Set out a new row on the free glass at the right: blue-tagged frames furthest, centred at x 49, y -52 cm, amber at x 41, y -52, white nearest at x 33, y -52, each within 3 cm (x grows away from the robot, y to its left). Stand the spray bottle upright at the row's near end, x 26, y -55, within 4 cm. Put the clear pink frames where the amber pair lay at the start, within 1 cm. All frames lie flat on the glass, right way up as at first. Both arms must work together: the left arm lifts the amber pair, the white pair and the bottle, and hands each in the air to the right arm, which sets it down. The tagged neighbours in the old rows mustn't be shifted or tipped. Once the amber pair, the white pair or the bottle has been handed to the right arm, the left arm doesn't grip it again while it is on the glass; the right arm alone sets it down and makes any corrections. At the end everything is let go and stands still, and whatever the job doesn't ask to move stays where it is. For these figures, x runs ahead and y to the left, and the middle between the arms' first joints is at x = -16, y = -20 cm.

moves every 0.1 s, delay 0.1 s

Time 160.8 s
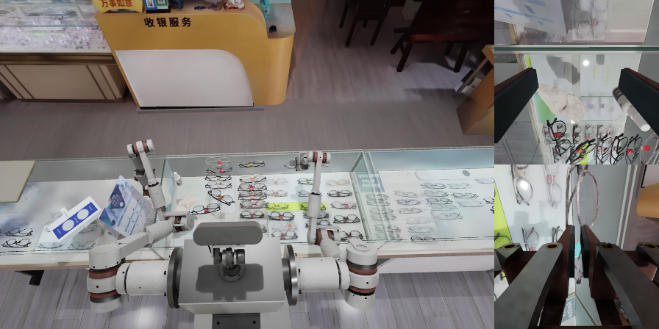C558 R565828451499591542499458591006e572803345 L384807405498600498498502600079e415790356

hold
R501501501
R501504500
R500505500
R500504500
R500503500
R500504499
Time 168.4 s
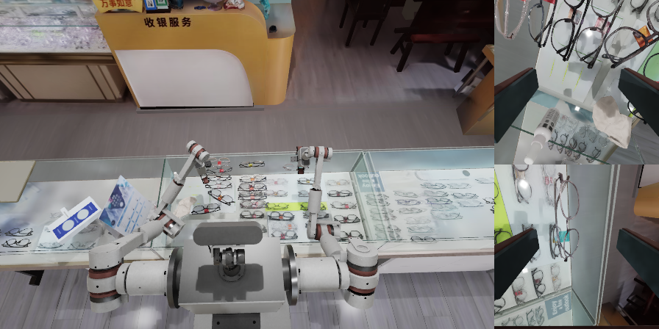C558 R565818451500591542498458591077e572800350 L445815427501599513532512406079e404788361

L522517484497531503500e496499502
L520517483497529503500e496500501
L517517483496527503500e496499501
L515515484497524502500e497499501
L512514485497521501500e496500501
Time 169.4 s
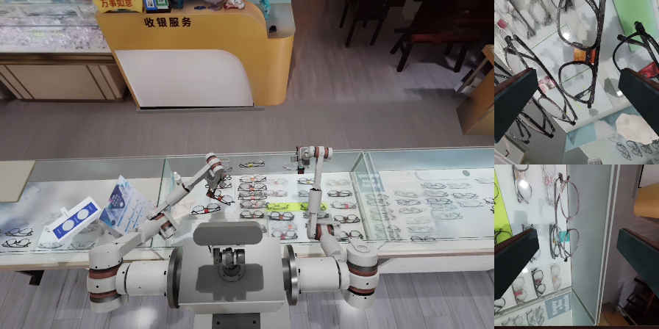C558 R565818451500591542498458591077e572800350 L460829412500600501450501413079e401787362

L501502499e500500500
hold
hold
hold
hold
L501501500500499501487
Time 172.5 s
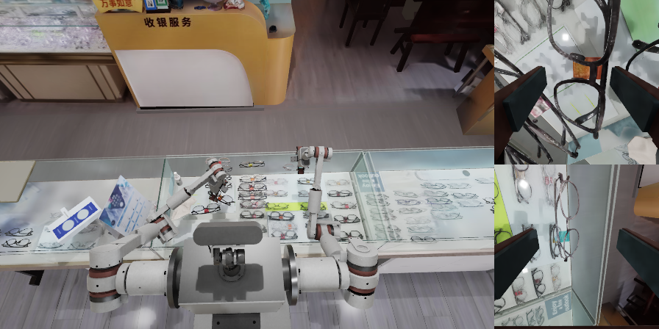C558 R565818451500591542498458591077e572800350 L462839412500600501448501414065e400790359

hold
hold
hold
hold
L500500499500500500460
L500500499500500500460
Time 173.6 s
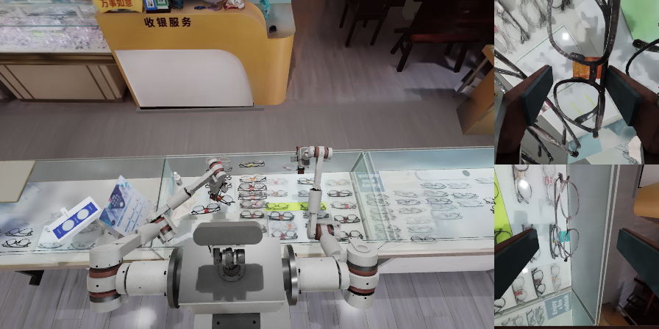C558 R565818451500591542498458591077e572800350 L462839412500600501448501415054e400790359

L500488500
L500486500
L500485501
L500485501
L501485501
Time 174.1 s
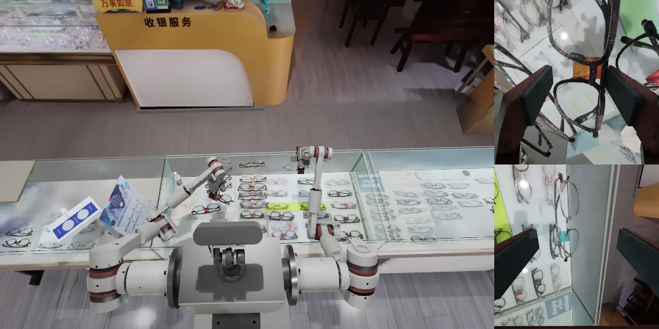C558 R565818451500591542498458591077e572800350 L461834411499600500448500415054e400789360

L501485500
L501485500
L500492501
L500498501e496496504
Le496497503
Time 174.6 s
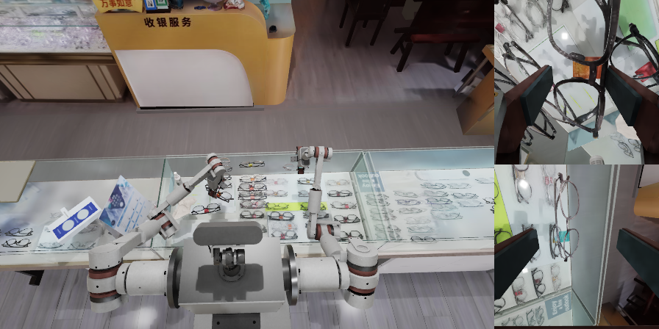C558 R565818451500591542498458591077e572800350 L461828411499600500448500415054e401787362

hold
hold
hold
L505499501500498500490e503497502
L517498505500494500490e511491507
L530496510499488500490e521483512
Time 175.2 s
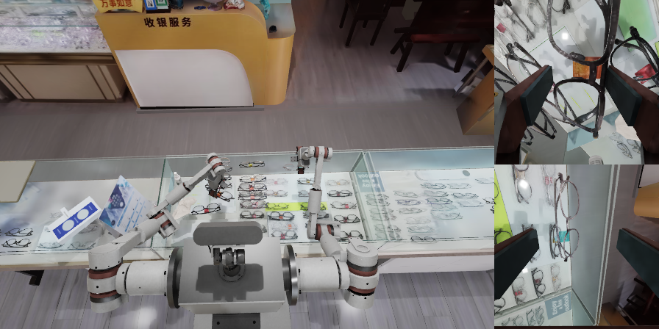C558 R565818451500591542498458591077e572800350 L463828412499600500451500413054e402785364

L542492513499483499490e530475515
L548489514500481499490e534469516
L549488513500480500490e536466515
L546487511500479501490e536465512
L539488509501481501490e532468509
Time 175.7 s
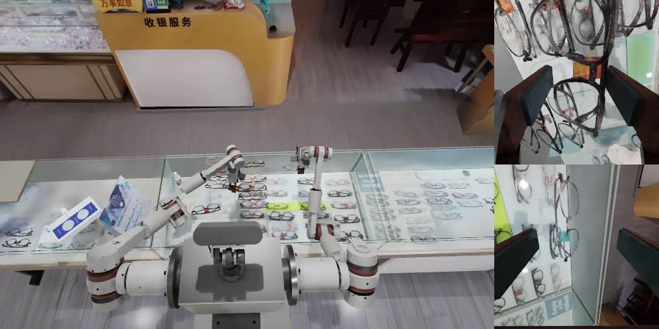C558 R565818451500591542498458591077e572800350 L485824418500600499483499401054e417772371

L530489507501486500490e524474506
L518493504501492500490e515483503
L507497502501497501490e506493501
hold
hold
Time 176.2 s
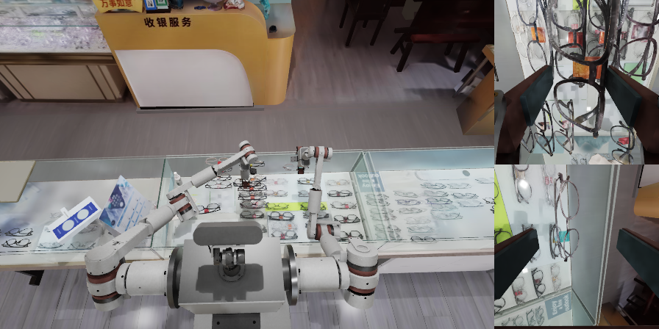C558 R565818451500591542498458591077e572800350 L496821421500600501501501400054e426762373

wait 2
R493502498499499503500e499500500
R476507491496498509500e497500500
R455510482491497517500e494499500
R438508474487496524500e491498501
R429501467485495527500e490497501
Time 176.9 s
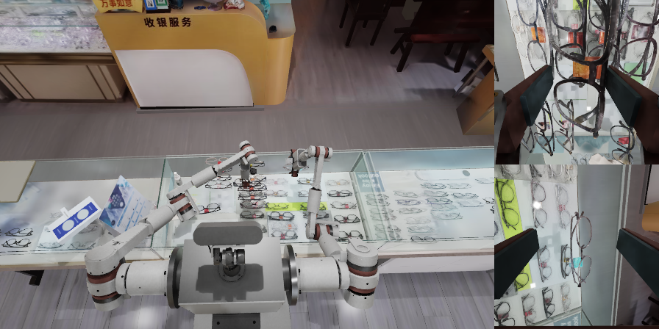C558 R551820445481593533502467594077e570800350 L496821421499600501501501400054e426762373

R429492462484494528500e489498500
R435484460484493527500e489498500
R447480463486493523500e490498500
R462480471489494518500e492498500
R478486482493496511500e496499500
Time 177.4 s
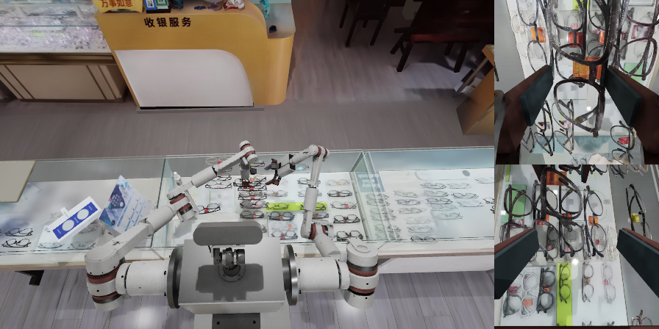C558 R519814424439579503500496600077e565798350 L496821421499600501501501400054e426762373

R493495494497499504500e499499500
hold
hold
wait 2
R492511500e496503495
R477532500e490509485
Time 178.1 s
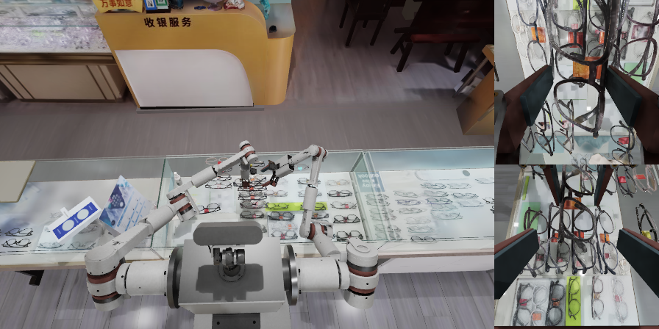C558 R515812422433574499498500600077e564798350 L496821421499600501501501400054e426762373

R474537498e489510482
R487520496e494506490
R497504498
hold
hold
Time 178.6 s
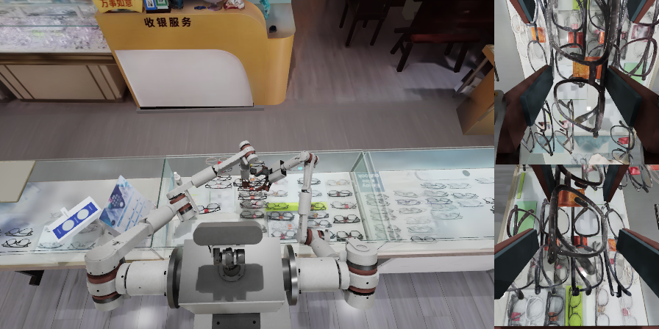C558 R508822421433575498498501600077e561801345 L496821421499600501501501400054e426762373

hold
R500500500500500500460
R501500500500500500460
R500500500500500500460
R500500500500500500460
R500500500500500500460
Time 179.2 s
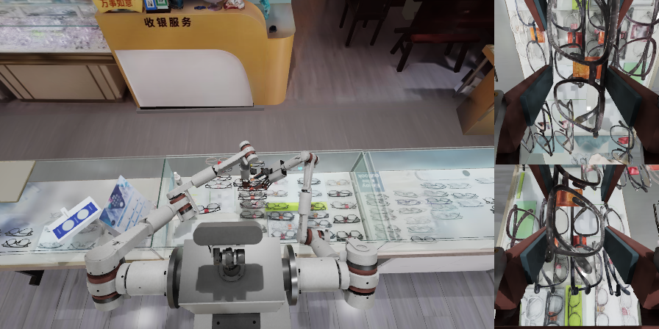C558 R508822421433575498498501600052e561801345 L496821421499600500501500400054e426762373

R500500500500500500460
hold
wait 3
L500500500500500499526
L500500500500500500526
L500500500500500500523
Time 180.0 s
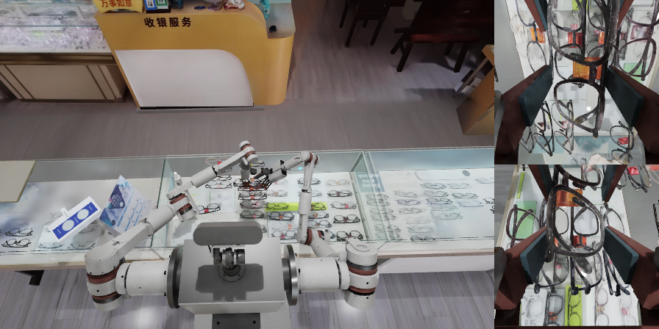C558 R508822421433575498498501600052e561801345 L496821421500600501501501400063e426762373

L500500499499500500507
hold
hold
hold
L500494500
L500488500
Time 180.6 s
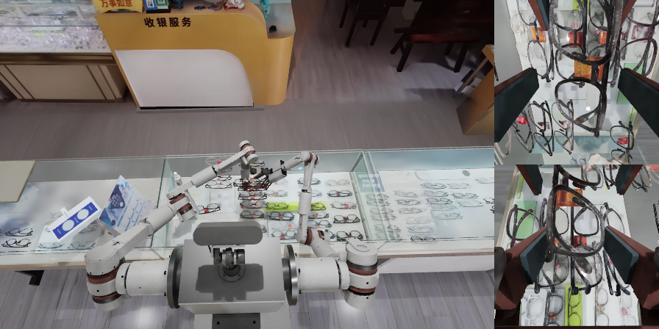C558 R508822421433575498498501600052e561801345 L496820421499600500502500400078e426761374

L500486501
L500486500
L501485500
L501485500
L500487500e496491505
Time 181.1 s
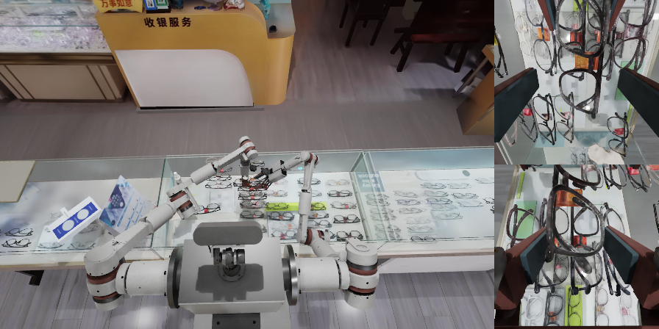C558 R508822421433575498498501600052e561801345 L495814421499600500502500400078e427758375

L500494500e496494504
L500498501
hold
hold
R515504505500500499490e509499504
R555513517499500497490e531496514
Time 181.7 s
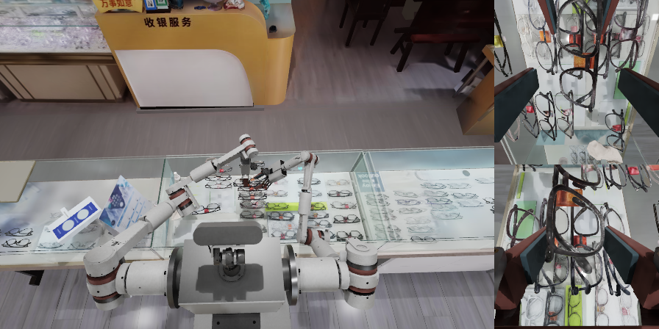C558 R508822421433575498498501600052e564800346 L496810421500600500501500400078e427756376

R601518527498500497490e558490525
R630511529e575483528
R635498523500501501490e579477524
R615488514502501503490e569476517
R574488507502502502490e545483509
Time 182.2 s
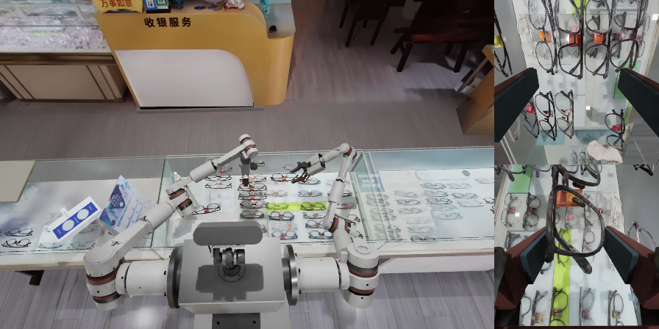C558 R563826433434575496496502600052e590794357 L496810421500600500501500400078e427756376

R529494503e518493503
R506499501
hold
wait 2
R500505500
R500510500
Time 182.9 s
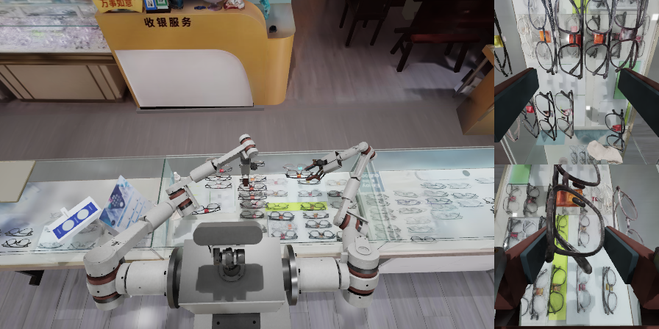C558 R576824435433575498498500600052e600790359 L496810421500600500501500400078e427756376

R500511499
R500511499
R500510500
R500508500
R500506499
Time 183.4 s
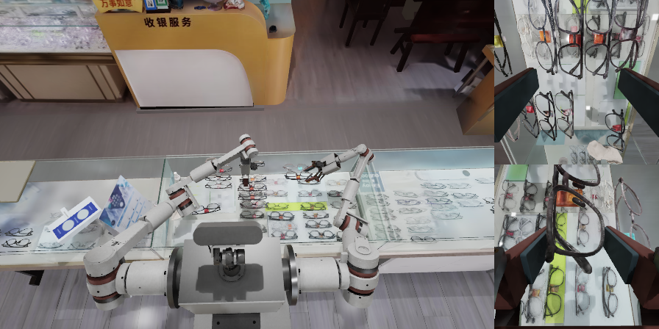C558 R575829435433574499498500600052e600791358 L496810421500600500501500400078e427756376

R500506499
R500506500
R500506500
R500505499
R500505499
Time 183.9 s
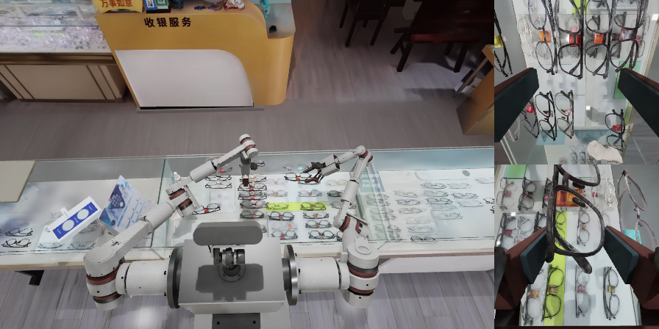C558 R575832435433574499498500600052e600792357 L496810421500600500501500400078e427756376

R500505500
R500504500
R500503500
R500503500
R500503500
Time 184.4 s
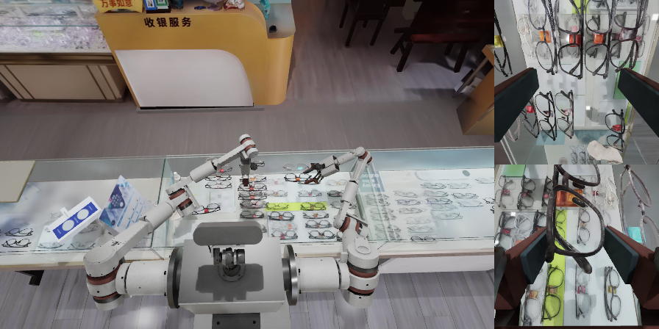C558 R575834435433574498497500600052e601792357 L496810421500600500501500400078e427756376

R500503499
R501503499
R500503500500499501490
R500502500
R500502500
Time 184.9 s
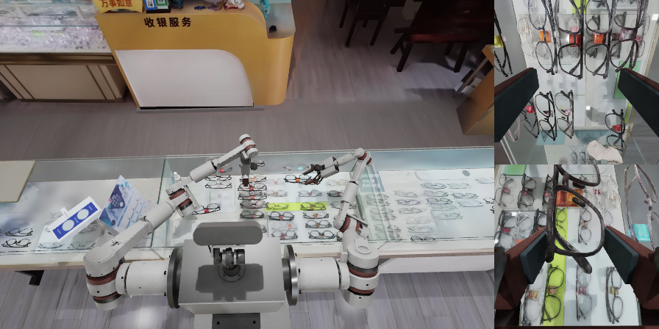C558 R575836434433574497497500600052e601793356 L496810421500600500501500400078e427756376

R500503500
R501503500
R500502500
R500502500
R500502500
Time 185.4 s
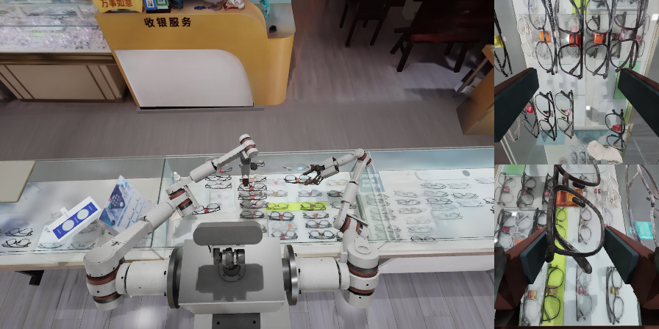C558 R575837435433574498497500600052e601793356 L496810421500600500501500400078e427756376

hold
hold
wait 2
R500500500500500500520
R500500500499500500520
R500500500499500500518
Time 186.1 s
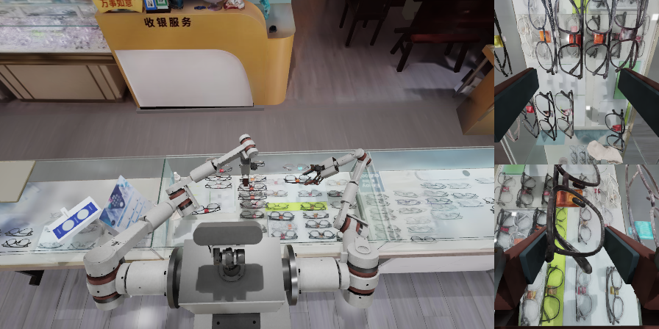C558 R575837435433574497497500600059e601793356 L496810421500600500501500400078e427756376

R500500500500500500505
hold
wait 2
R500494500
R500488500
R500486500
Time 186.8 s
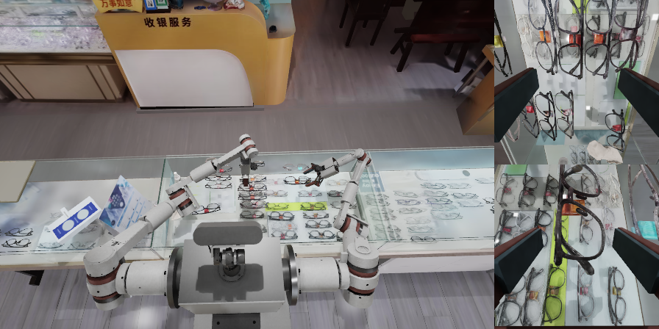C558 R575836434433574497496501600070e601792356 L496810421500600500501500400078e427756376

R500486500
R500486501
R500490501
R500490500
R500488500
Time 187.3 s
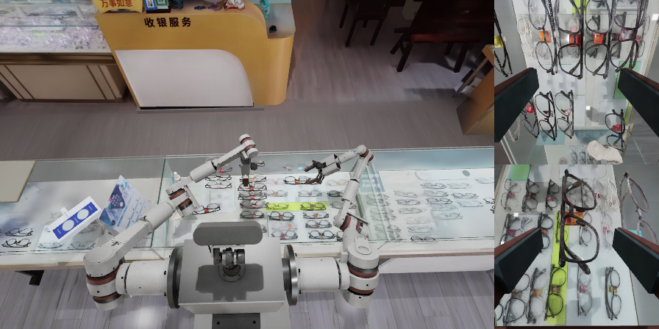C558 R576830434433574497497501600070e601791358 L496810421500600500501500400078e427756376

R500486501
R500485501
R500486500
R500491500
R500497500
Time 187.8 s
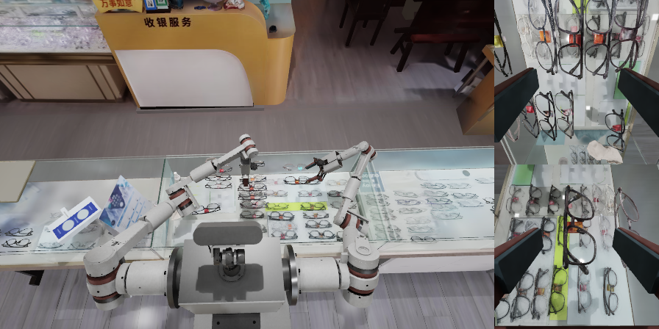C558 R576823434433574497497501600070e601790359 L496810421500600500501500400078e426756376

hold
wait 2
L496503503502500499500e495506499
L484511512506501499500e484521497
L468521521510501499500e472537492
L453527526513499499500e460550485
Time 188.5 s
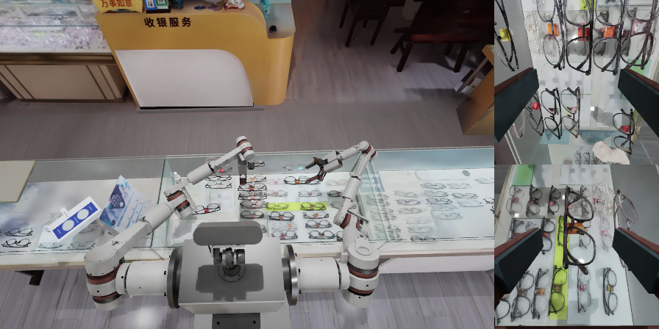C558 R576823434433574497497501600070e601790359 L491813425500600507501507400078e422762374

L441528525515498499500e453555478
L435524520515498500500e451554472
L436518513514498501500e455547470
L447511507512498502500e464536473
L466507502507498501500e477521482
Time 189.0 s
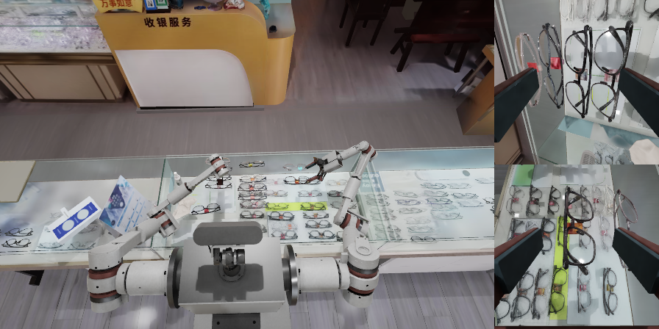C558 R576823434433574497497501600070e601790359 L461823436499594534503534406078e401786363

L487503500e491508493
L497501500
hold
hold
hold
L501501500500500500460
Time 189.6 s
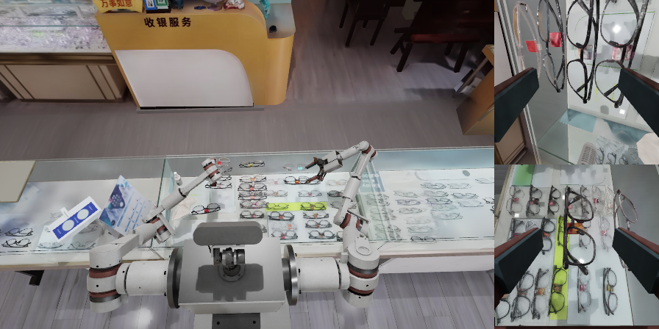C558 R576823434433574497497501600070e601790359 L455824436498593538505538407078e395790359

L501503500500500501460
L501503500500500501460
L501503500500500500476
L501503501500500500491
L501503500
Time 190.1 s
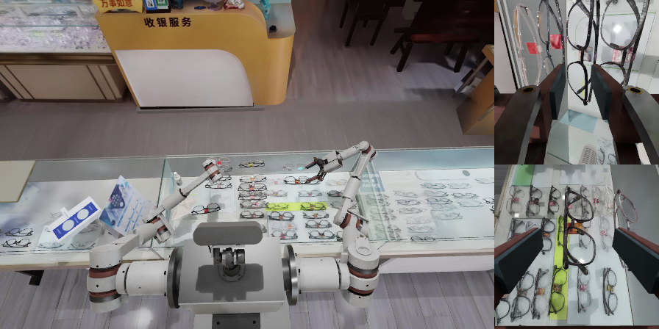C558 R576823434433574497497501600070e601790359 L455825437498592538504538408027e396791359

L501504500
L501506500
L500507500e503506494
L500506499e504506494
L501505499
